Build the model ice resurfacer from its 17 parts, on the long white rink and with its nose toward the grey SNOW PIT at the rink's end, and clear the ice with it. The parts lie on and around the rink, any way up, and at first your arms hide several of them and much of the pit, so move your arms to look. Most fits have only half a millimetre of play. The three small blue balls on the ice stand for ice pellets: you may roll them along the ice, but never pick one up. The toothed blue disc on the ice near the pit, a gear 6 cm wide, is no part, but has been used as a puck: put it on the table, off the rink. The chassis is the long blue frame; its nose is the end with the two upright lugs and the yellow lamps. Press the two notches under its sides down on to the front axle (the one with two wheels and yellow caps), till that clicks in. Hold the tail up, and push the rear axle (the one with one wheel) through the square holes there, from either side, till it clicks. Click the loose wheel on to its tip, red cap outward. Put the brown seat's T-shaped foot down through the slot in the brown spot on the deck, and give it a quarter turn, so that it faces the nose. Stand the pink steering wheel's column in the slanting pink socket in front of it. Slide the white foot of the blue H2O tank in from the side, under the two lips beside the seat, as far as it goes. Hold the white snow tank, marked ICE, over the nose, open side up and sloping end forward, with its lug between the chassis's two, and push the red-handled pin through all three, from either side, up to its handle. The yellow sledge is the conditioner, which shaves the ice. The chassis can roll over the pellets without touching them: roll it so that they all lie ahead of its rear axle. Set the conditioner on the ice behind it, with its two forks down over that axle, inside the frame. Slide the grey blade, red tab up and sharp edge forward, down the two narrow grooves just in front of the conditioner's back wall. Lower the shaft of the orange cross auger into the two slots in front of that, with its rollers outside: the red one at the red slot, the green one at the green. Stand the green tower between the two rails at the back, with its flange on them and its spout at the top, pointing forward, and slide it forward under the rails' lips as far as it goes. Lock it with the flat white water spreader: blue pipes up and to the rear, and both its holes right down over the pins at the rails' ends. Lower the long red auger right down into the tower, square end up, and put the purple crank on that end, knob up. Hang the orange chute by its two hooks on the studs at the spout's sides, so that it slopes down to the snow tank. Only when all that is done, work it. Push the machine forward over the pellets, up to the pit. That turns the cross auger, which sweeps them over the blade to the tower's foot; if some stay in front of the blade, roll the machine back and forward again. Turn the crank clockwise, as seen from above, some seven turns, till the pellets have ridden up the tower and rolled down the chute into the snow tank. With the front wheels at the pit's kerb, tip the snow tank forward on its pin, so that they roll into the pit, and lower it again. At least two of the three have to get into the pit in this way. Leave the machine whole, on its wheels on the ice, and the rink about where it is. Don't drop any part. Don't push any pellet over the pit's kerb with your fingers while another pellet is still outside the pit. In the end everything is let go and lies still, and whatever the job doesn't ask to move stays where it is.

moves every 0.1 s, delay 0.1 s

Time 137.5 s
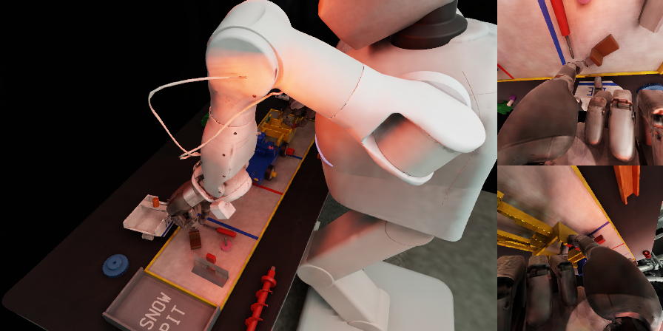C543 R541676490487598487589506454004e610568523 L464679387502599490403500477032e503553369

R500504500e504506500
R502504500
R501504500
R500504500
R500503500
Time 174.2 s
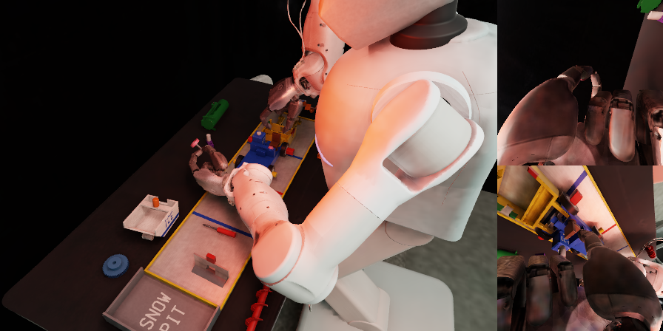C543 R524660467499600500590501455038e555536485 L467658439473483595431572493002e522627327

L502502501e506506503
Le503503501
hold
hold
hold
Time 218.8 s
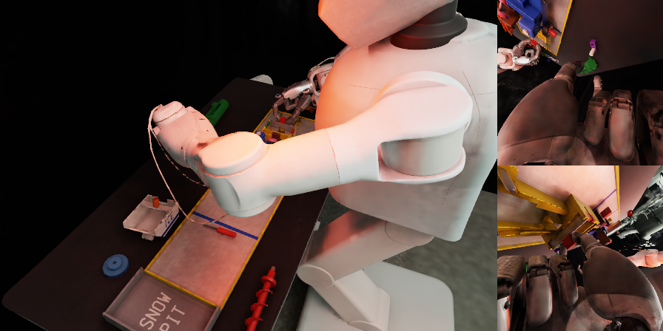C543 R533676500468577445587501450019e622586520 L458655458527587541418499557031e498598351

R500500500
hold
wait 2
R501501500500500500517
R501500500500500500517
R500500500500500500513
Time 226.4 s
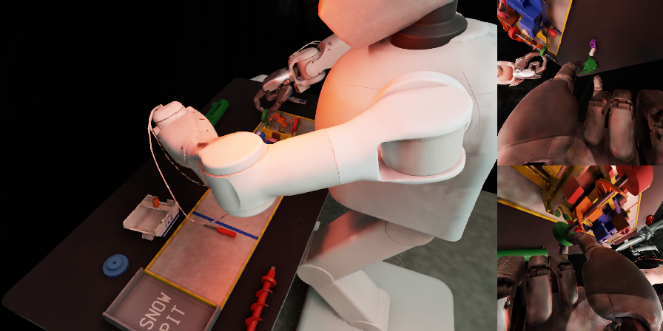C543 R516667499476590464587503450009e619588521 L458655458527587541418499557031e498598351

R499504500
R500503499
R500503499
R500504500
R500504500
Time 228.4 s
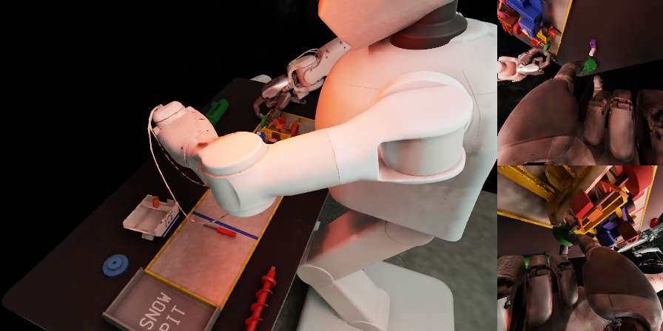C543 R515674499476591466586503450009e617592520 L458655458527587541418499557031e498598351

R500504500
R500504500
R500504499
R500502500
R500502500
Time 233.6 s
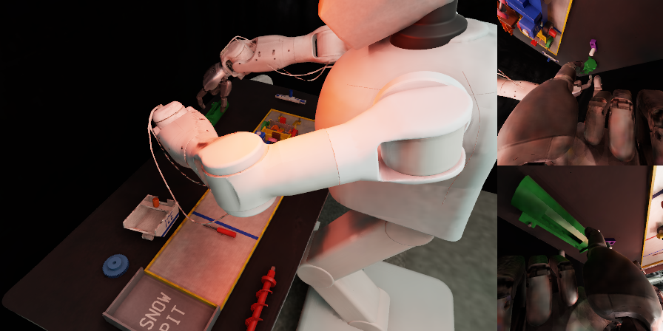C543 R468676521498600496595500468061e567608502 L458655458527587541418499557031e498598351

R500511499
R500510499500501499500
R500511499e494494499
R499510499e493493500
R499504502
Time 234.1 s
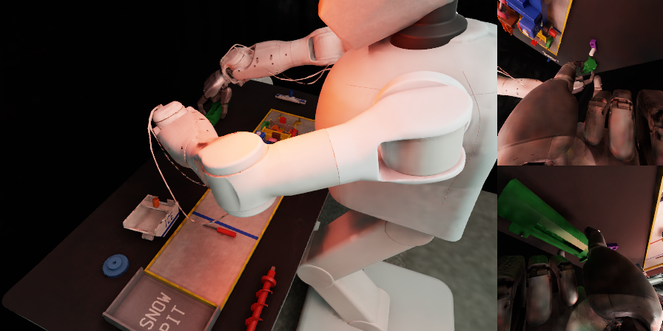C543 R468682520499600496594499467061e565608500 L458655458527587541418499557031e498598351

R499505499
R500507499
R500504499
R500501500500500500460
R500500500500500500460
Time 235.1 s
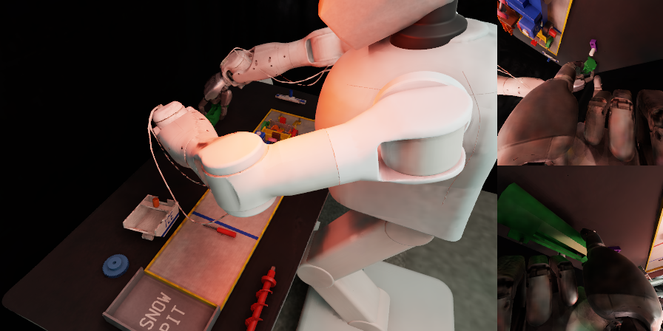C543 R468682519500600496595499467047e564607500 L458655458527587541418499557031e498598351

R500480503e508488513
R500495502e501493505
hold
hold
hold
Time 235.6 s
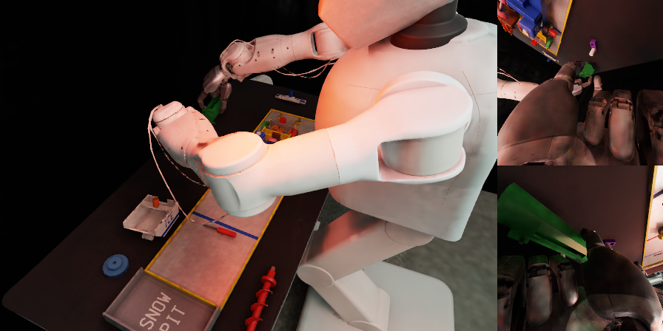C543 R468677519500600496594499467047e567604504 L458655458527587541418499557031e499597349

L489501479e499497487
L469502431e500489458
L460500396e505484438
L471498413e507487450
L488499461e504494478
L499500493
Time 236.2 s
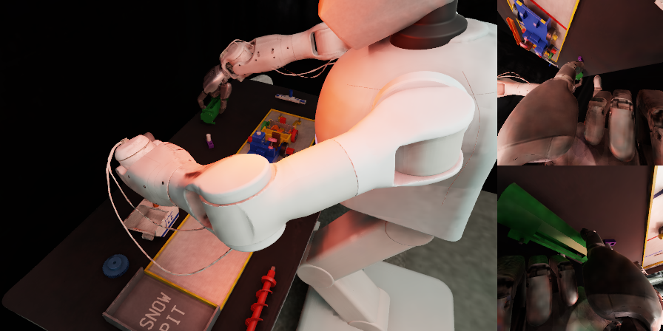C543 R468677520499600496594499467047e567604504 L445655423527587541417499556031e500593331

hold
hold
hold
R496497496502498501490e499498500
R486488485505494502490e495494500
R475476470509489503490e489488498
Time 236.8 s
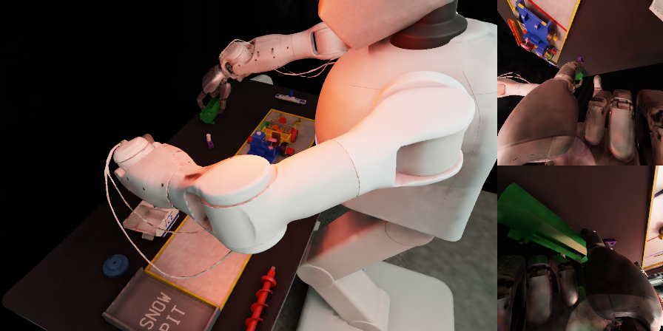C543 R466675517498600500596502471047e565601504 L445655423527587541418499557031e500593330

R468466455513484505490e485481498
R467460444517480506490e483475498
R471458435520477507490e482470496
R480461431521475508490e482466495
R491466432522475507490e484462494
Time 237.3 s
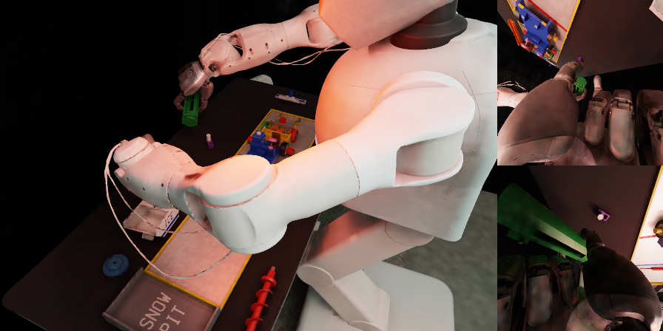C543 R451654486481594528598516512047e557588502 L445655423527587541418499557031e500593330

R503473437523476507490e485460493
R513482446523477506490e489460492
R521490459522479504490e492461492
R526495471519481503490e495463492
R528499482516484502490e498467493
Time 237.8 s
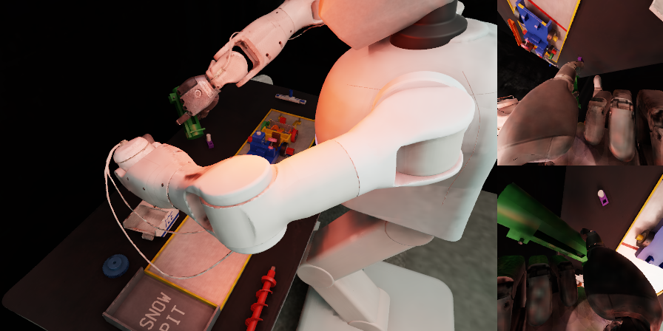C543 R458646461458576549583512554047e552570499 L445655423527587541418499557031e500593330

R525501492513488502490e499473493
R520502497510492501490e500480494
R512501499506496500490e500489496
R504500500e500496499
hold
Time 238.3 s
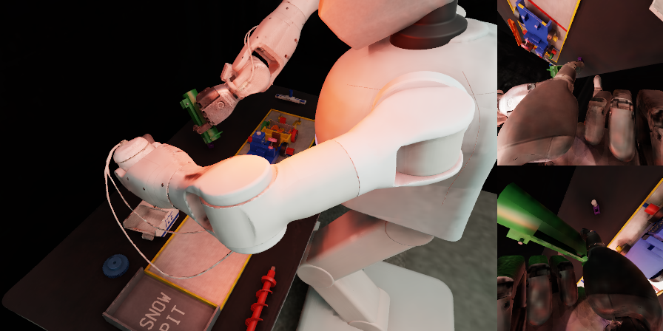C543 R468647458448565555573502568047e552559496 L445655423527587541418499557031e500592330

hold
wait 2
L501485505500500500513
L503470510500500500513
L504463512500500500519
L504465511500500500513
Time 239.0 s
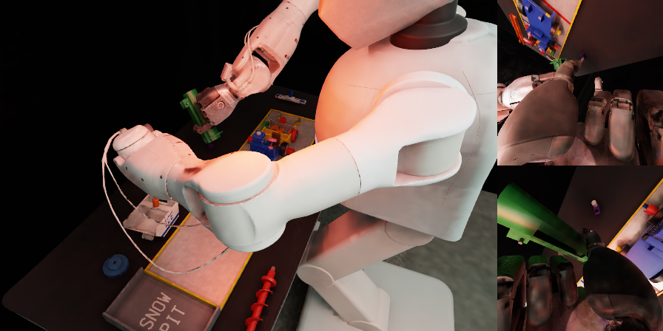C543 R468647458448565555573502568047e552559496 L446645427527588540418499557049e500590329

L502480506501500500506
L500495501
hold
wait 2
L500485501
L500470501
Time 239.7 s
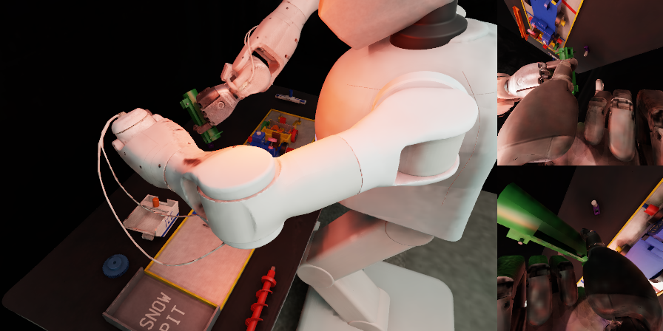C543 R468647458448565555573502568047e552559496 L447638428527587541418499557054e500586328

L500479500
L500495499
hold
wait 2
L499500502499499499500e499499502
L498500508499497496500e497498508
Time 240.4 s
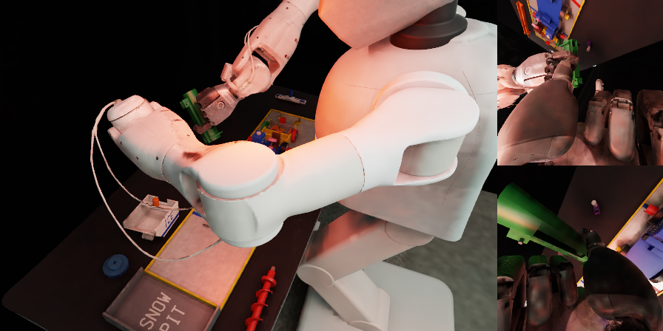C543 R468647458448565555573502568047e552559496 L446633428527587541417500556054e499584329

L498500515499495493500e495496514
L498500521498493491500e494494520
L498499525497491489500e493492525
L500498528496490487500e494490530
L502497530495490487500e495489534
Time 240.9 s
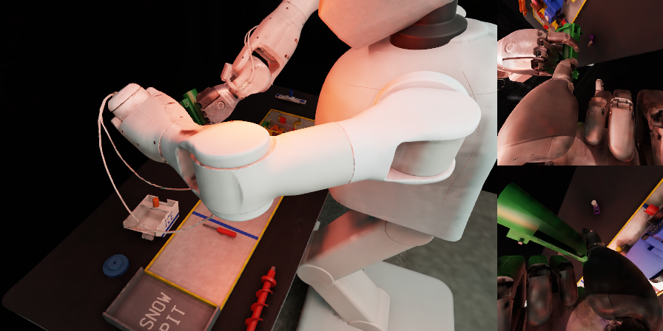C543 R468647458448565555573502568047e552559496 L445633440537583542411519542054e497580340

L504496531493490487500e496488536
L506495531492490487500e499487538
L509493530493492488500e501486537
L511491527493493489500e503486535
L513490524493494490500e505487532
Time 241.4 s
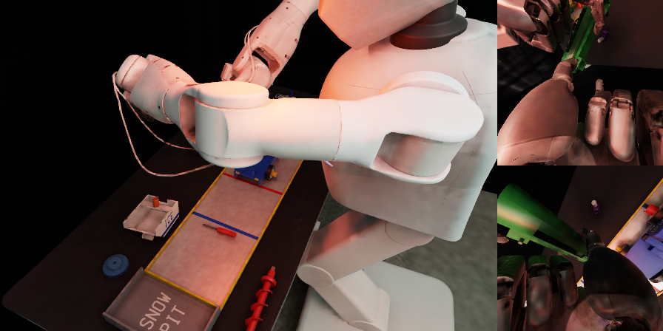C543 R468647458448565555573502568047e552559496 L448630454549578540413543524054e496574357

L513490521494495492500e506488528
L511490518495496494500e506490523
L509492513496498496500e505494518
L506495507498499498500e503497510
L502498503e501499504
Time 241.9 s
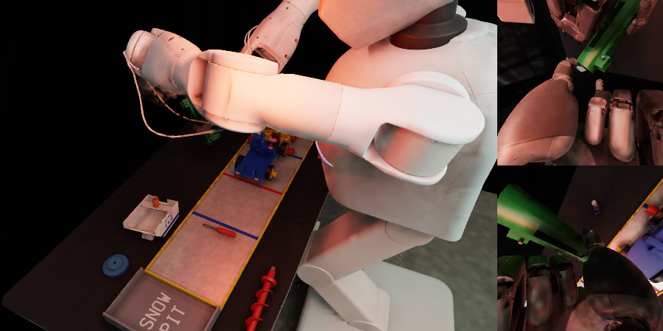C543 R468647458448565555573502568047e552559496 L454625463556575536418555512054e498569369

hold
hold
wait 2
L501502501
L503505502
L504505503
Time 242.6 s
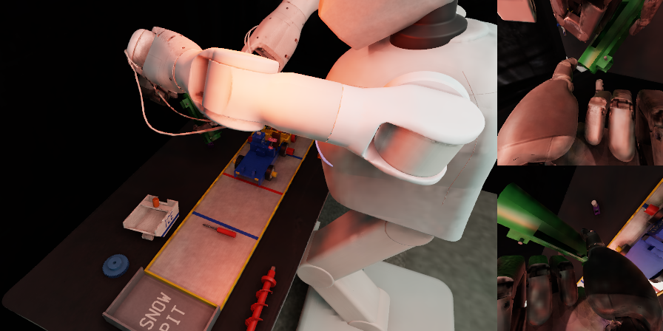C543 R468647458448565555573502568047e552559496 L454626464556575537418555512054e499569370

L503504503500500499500
L502504502e502496506
L502504502e502494505
L502502502
L502502502
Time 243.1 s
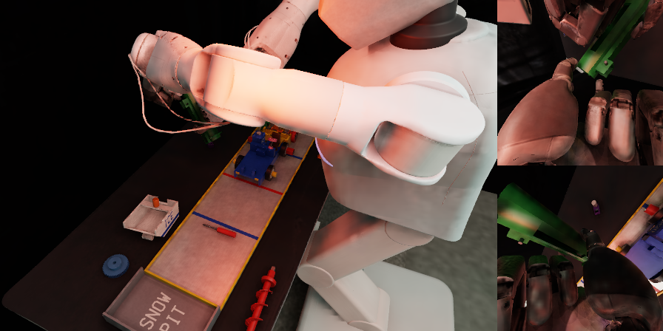C543 R468647458448565555573502568047e552559496 L456628465556574536418556512054e499568371

L501502502
L501502501
L501502501
L502502501
L502503502e502496504
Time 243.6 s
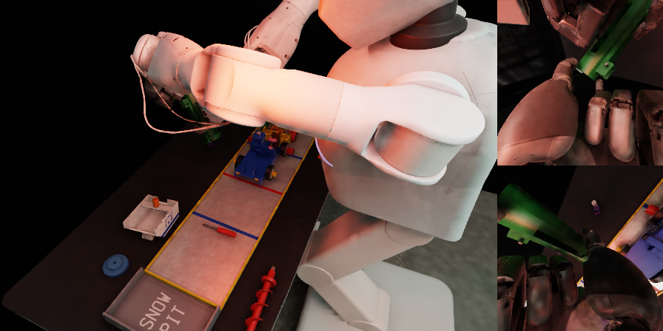C543 R468647458448565555573502568047e552559496 L457629466556574536418556512054e499568372

L501503502e502495505
L502502502
L502502501
L501502501
L501502501501500499500
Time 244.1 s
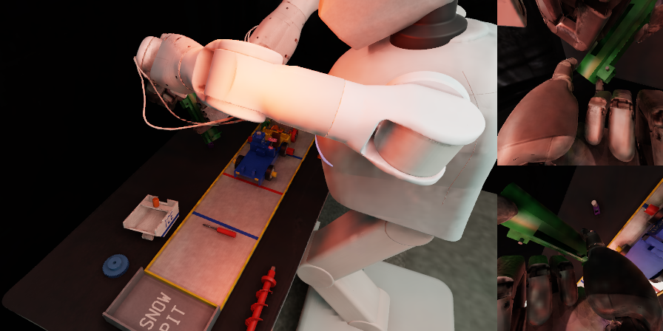C543 R468647458448565555573502568047e552559496 L458631466556574536418556512054e500567373

L501501501501500499460
L500500500500500500460
L499499500500500500461
L499499500500500500461
L500500500500500500461
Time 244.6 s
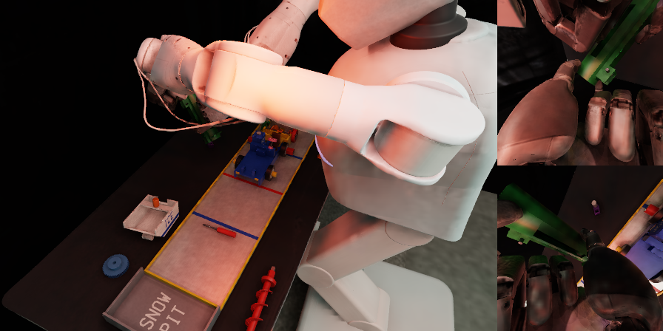C543 R468647458448565555573502568047e552559496 L458631467557573537419557513041e500568373

hold
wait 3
R500500500500500500520
R500500500500500500520
R500500500500500500518
hold
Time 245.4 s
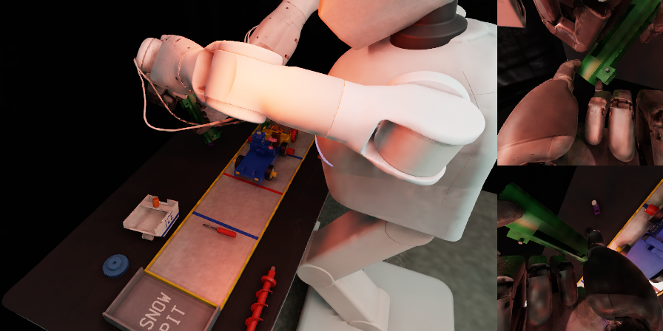C543 R468647458448565555573502568062e552558496 L458631467557573537419557513041e500568373

hold
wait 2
R505495495
R509489490
R510486489e501480493
R510486490e501478491
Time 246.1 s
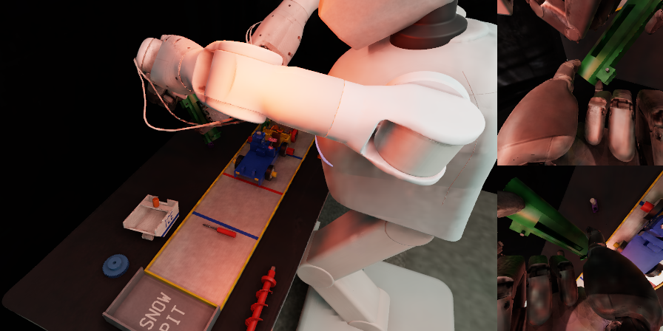C543 R471644455448565555573502568063e553556496 L458631467557573537419557513041e500568373

R509476496
R510468504
R505480504
R501494501
R500500500
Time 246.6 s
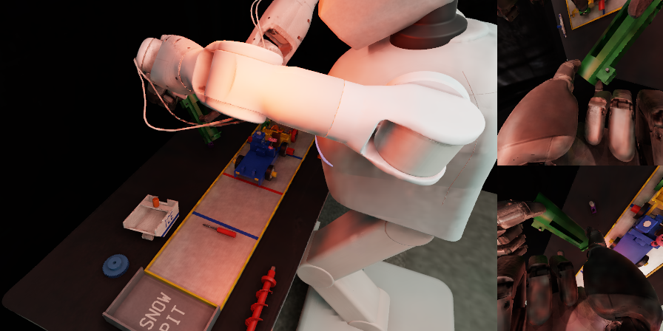C543 R475634454447565555573502568063e557547496 L458631467557573537419557513041e500568373

hold
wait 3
R501496504e504498503
R504486516499502500500e514493510
R508473530498506500500e527489519
R513463539497508499500e539487524
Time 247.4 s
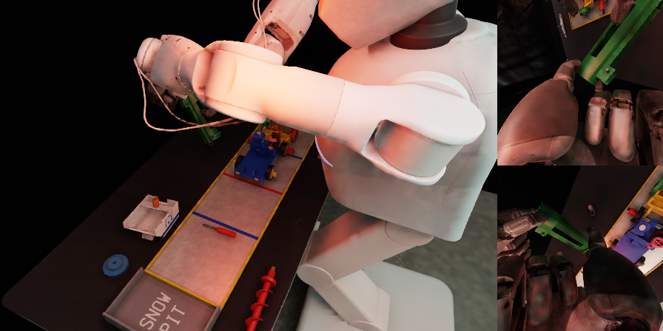C543 R477628460450566556576502565063e564544501 L458631467557573537419557513041e500568373

R518456541496508500500e549488527
R524452540494508501500e556492527
R529452535493507501500e560498525
R530456527492505502500e559505521
R529461520492503503500e554511517
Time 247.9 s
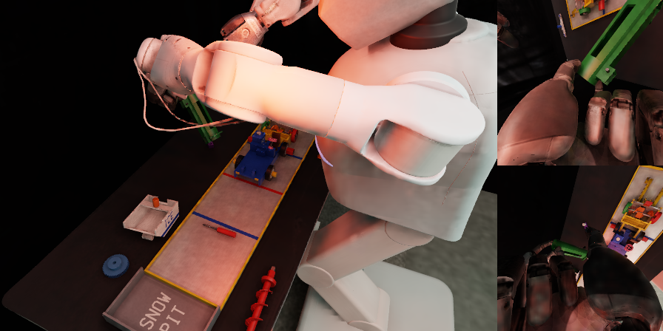C543 R490604479457572554583509555063e590542513 L458631467557573537419557513041e500568373

R526469513492502502500e545513512
R521477507494501502500e533513508
R512487503497501502500e519509504
R504495502e507503501
hold
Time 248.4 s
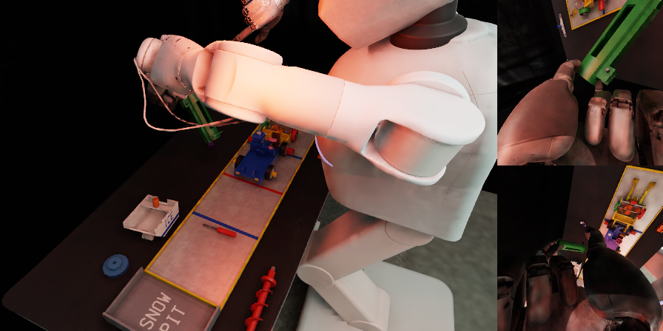C543 R499594483455575548584516552063e606546517 L458631467557573537419557513041e500568373

hold
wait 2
L502499503501500500490e500499500
L509495511505500499490e501495500
L518491521509499498490e502491500
L525489526512497497490e502487500
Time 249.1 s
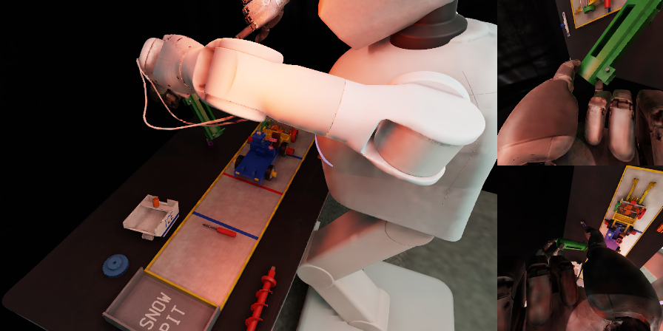C543 R499593483455575548584516552063e606546517 L462629472558570543419557516041e500565373

L529488527514496496490e503484499
L529489524514494497490e504482500
L526492518513490497490e505480499
L521497509511488497490e506480499
L515502499509486498490e507480499
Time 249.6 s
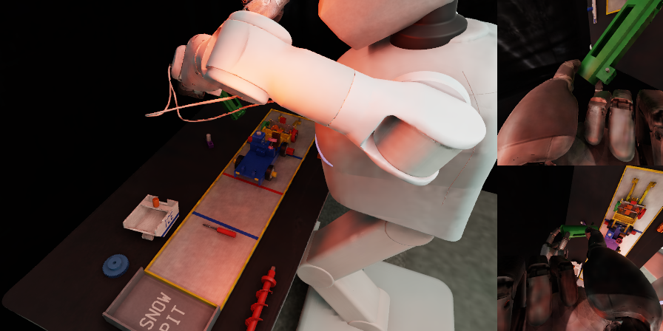C543 R499593483455575548584516552063e606546517 L476624483553552567420557518041e502556372

L508506490506484500490e507480498
L503510483503484502490e507482498
L499511478500485503490e507485499
L497511477499488503490e506487499
L497508481499491503490e504491499
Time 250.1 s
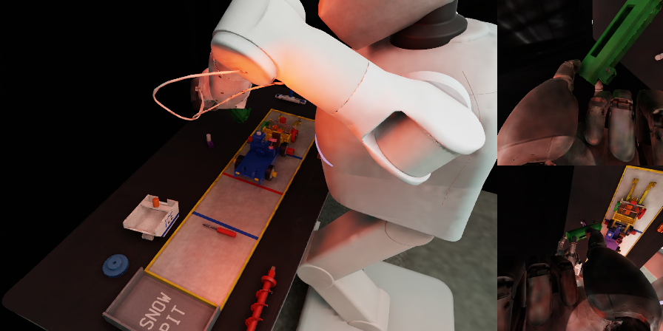C543 R499593483455575548584516552063e606546517 L477629475532549581416555499041e505548372

L498505488499494502490e503495499
L499502496e501498500
hold
hold
hold
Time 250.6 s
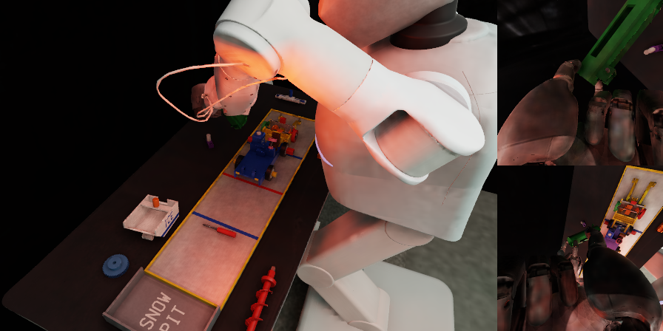C543 R499593483455575548584516552063e606546517 L477630471524551583415553493041e506546372

hold
R500501499499500500500e500500500
R500505498496501499500e499500500
R499509497492503498500e498500500
R499513497489505497500e496500500
R499517496486506496500e496500500
R498520496483508495500e494501500
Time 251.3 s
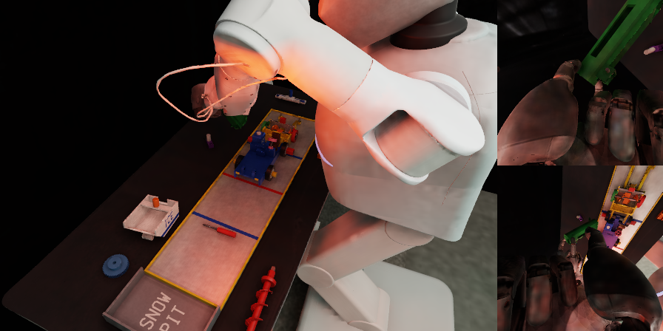C543 R499599481462585537588521543063e605546518 L477630471524551583415553493041e507546372

R498521498481511495500e494501500
R497522499480514495500e494500500
R497524502480517494500e492501500
R497525506480519494500e492501500
R497525509481521494500e493501500
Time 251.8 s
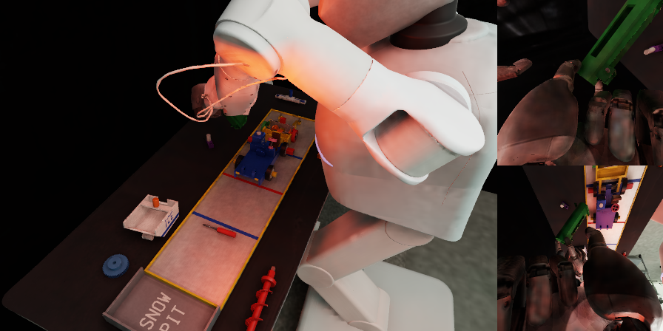C543 R498610481477596513597522512063e602547518 L477630471524551583415553493041e507546372

R499526512481523493500e492501500
R500528516482524492500e492501500
R502529519485525492500e492502500
R504528519487526492500e493502500
R506527520488525491500e493502500
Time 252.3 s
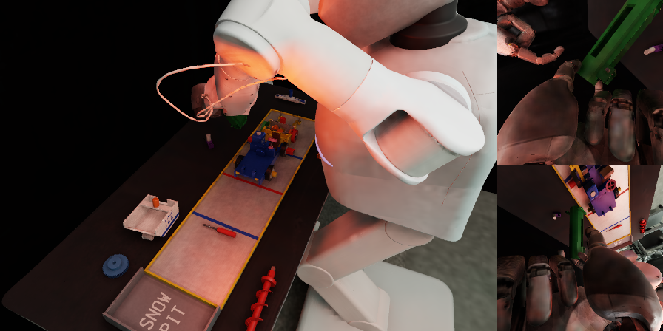C543 R498626490491599486591502458063e598548518 L477630471524551583415553493041e507546372

R508527520490523491500e493502500
R509524519492521492500e494501500
R509521516493518493500e495501500
R509517513495515494500e496501500
R507513510497511496500e498501500
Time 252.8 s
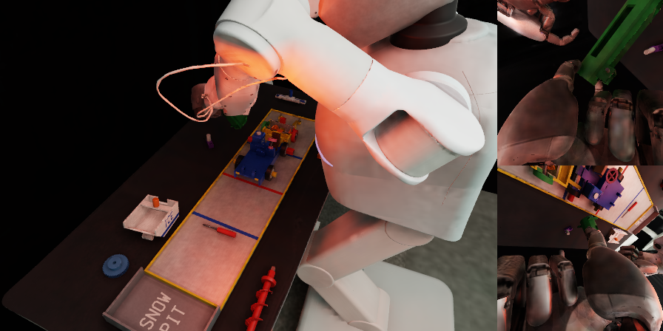C543 R503638500498596473568481429063e595548518 L477630471524551583415553493041e507546372

R504507506499506498500e498501500
R502503502e499500500
hold
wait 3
R497500496499500500500e496498499
R490499485497501502500e487493495
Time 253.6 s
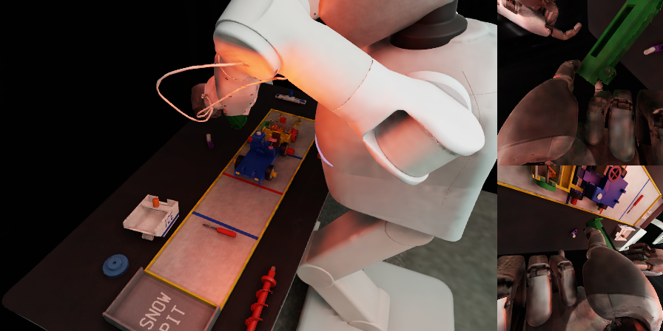C543 R503640500498596471563479426063e592547516 L477630471524551583415553493041e507546372

R483498473495503504500e477488490
R480499465495505505500e469485485
R480501463495507505500e465484480
R483504466496508504500e465485477
R488505471498508503500e468487477
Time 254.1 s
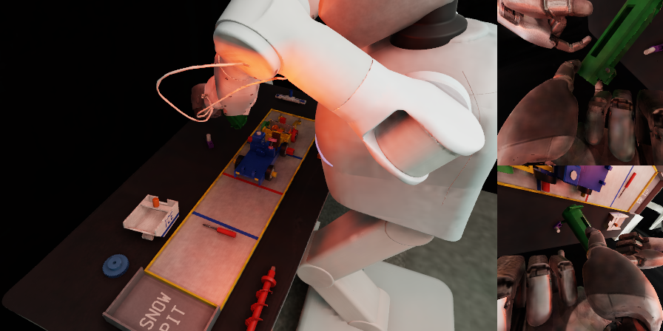C543 R493640483485592463556477421063e580542509 L477630471524551583415553493041e507546372

R492505479500506502500e475491480
R496504489500504501500e485495488
R499502496e495499495
hold
hold
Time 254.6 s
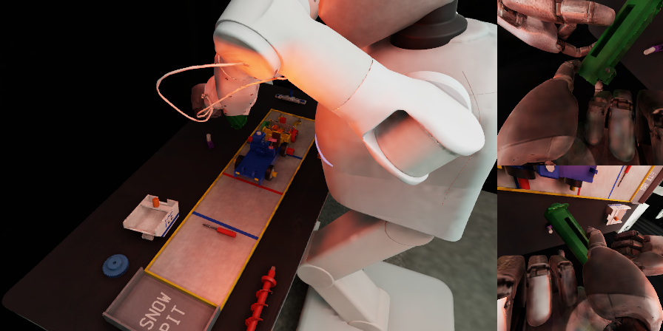C543 R491641478481591464551478417063e571539503 L477630471524551583415553493041e507546372

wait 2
R499503499500499500496
R499506498
R499507498
R498506498e488495488
R498506498e487494486
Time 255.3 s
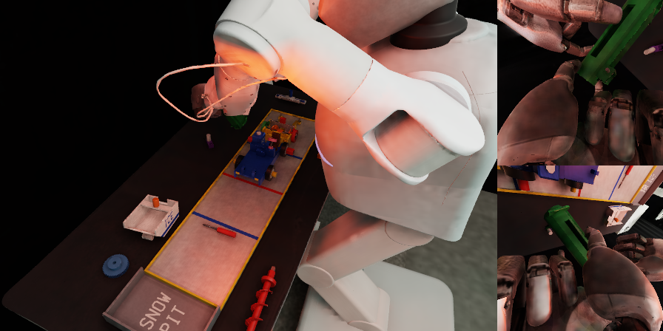C543 R491644477482591463552477417061e569539502 L477630471524551583415553493041e507546372

R499503499
R500503500
R499504499
R499504499e493498493
R499503499e493497492
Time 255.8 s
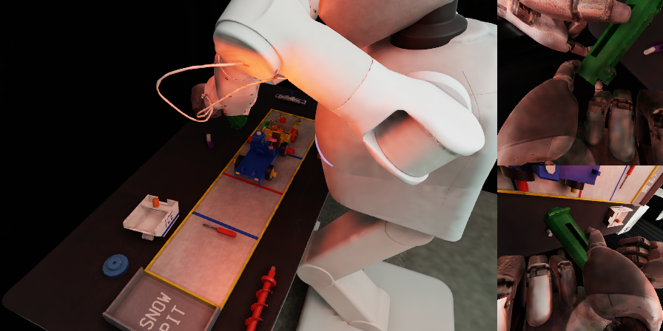C543 R490646476482591463552477417061e565539499 L477630471524551583415553493041e507546372

R499503499
R500503499
R500503499
R499504499
R499502500
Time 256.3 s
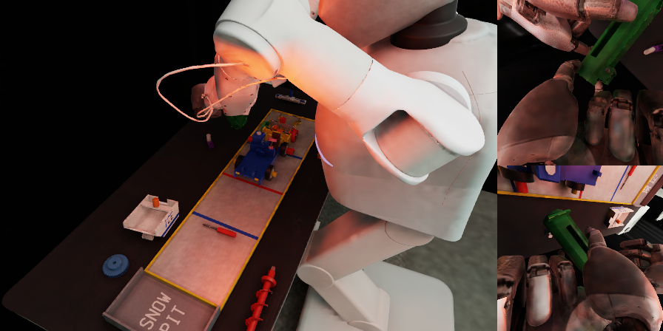C543 R490648476482591464552478417061e563538497 L477630471524551583415553493041e507546372

R499502500e495498494
R499503499e494499493
R499503499
R500503499
R499503499
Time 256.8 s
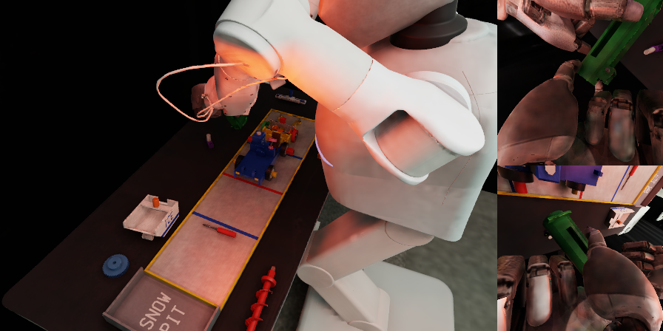C543 R490649475482591464552478417061e561539495 L477630471524551583415553493041e507546372

R499502500
R500501500501500500460
R500500500501500500460
R500500500500500500461
R500500500500500500460
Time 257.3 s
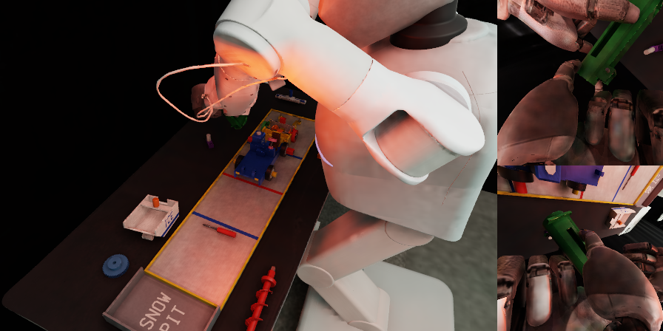C543 R490650475482592464552478417042e561539495 L477630471524551583415553493041e506546372

R500500500500500500460
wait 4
L500500500500500500518
L500500500500500500518
L500500500500500500515
hold
